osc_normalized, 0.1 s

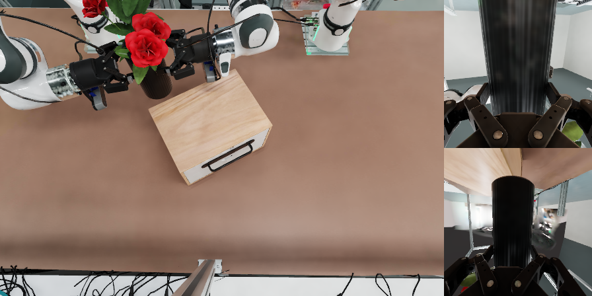R 427 -193 414, -32 95 1, -95 -32 -2, 89. L 417 -157 406, 25 -97 -2, 97 25 1, 89. Camera 894 47 1022, -33 -1 -94, -1 100 -1

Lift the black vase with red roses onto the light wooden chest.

[0.037, 0.076, -0.001, 0.004, 0.000, 0.003, -1.00, 0.034, 0.073, -0.001, 0.000, 0.002, 0.007, -0.99]
